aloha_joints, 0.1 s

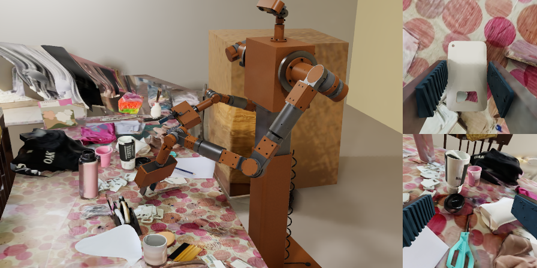R joints 71 -68 -82 -128 16 43 -7, 382 -382 166, 92 2 -39, 12 -96 25, 88. L joints -125 -91 142 -77 -34 71 14, 579 38 58, 22 -45 -87, -90 -43 0, 42. Camera 945 1677 904, -32 -88 -34, -94 34 0
[-2.179, -1.588, 2.471, -1.342, -0.586, 1.234, 0.243, 0.48, 1.244, -1.195, -1.431, -2.231, 0.274, 0.749, -0.117, 1.00]

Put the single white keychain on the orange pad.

[-2.100, -1.531, 2.475, -1.598, -0.451, 1.351, -0.005, 0.45, 1.244, -1.200, -1.432, -2.237, 0.270, 0.755, -0.118, 1.00]
